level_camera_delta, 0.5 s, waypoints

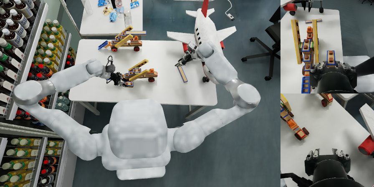R 270 1069 600, -39 90 20, 59 7 81, 47. L -105 1063 432, 56 82 -5, 2 -7 -100, 31. Camera 1216, -1 95 32, 100 1 0

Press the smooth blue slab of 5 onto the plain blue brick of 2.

R531525501492531491501 L537509463498507503469
